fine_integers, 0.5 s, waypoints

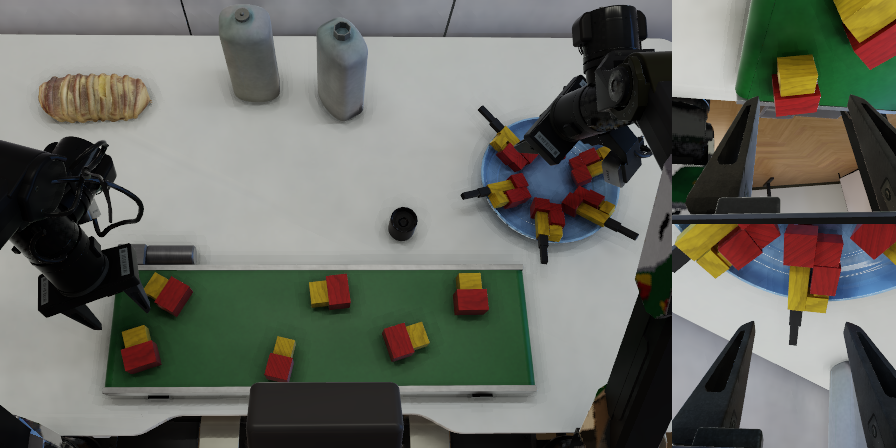R 428 -277 93, 29 21 -93, -75 65 -9, 56. L 175 243 99, -28 -22 -93, 33 -94 12, 58. Camera 1 2 865, 35 -2 -94, 0 -100 2
42758,-27727,9285,-11772,25158,901,5581,17518,24316,9893,28951,4654,-4764,5797

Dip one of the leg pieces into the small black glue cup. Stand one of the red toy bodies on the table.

42945,-27602,8520,-11702,25407,984,5460,17657,24218,9897,28940,4667,-4900,5766
